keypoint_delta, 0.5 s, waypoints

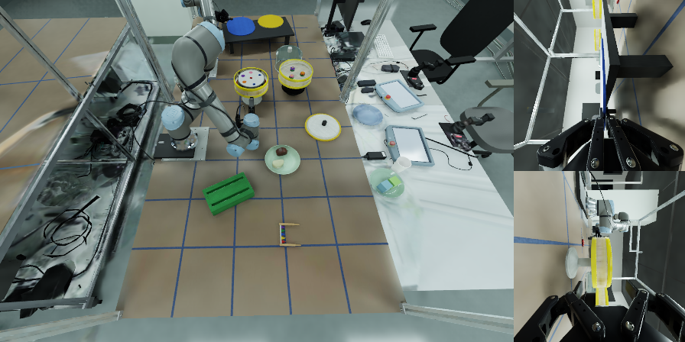R -38 866 956, -2 0 100, 0 -100 0, 88. L -226 885 1994, 90 0 -45, 0 100 0, 6. Camera 998, -1 87 49, 100 1 0

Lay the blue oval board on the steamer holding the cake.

L506447482501495501501507501
